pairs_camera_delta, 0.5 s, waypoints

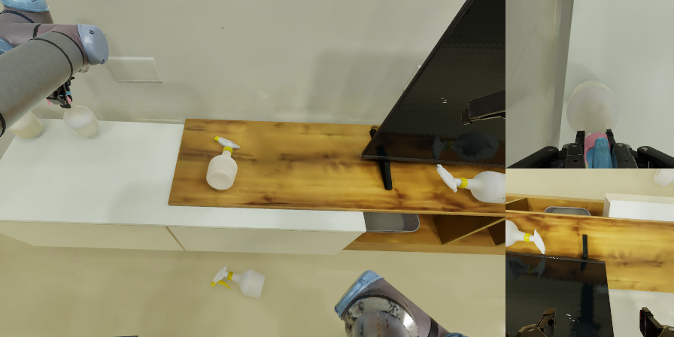R 401 -89 451, -1 4 100, -100 3 -1, 88. L -566 -203 805, -29 50 82, 11 87 -49, 25. Camera 1187, 2 -53 -85

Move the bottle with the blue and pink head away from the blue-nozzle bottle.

L: position x=+9 y=-2 z=+5 rotation rx=-1.2 ry=+2.7 rz=+6.6 grip=-25
